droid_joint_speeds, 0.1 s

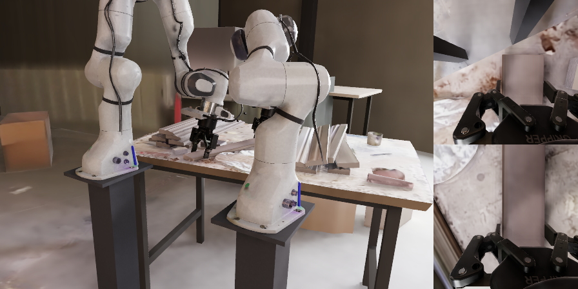R joints 39 55 -22 -76 32 111 24, 599 3 12, -30 10 -95, 31 95 0, 78. L joints -11 9 -22 -157 -2 148 -15, 250 116 14, -28 10 -95, 31 95 0, 79. Camera -807 -624 425, 82 51 -27, 53 -85 1

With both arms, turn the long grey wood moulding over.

[0.00, 0.03, -0.01, 0.04, 0.01, -0.04, -0.01, 0.00, -0.02, 0.01, 0.01, -0.02, 0.03, 0.06, 0.01, 0.00]
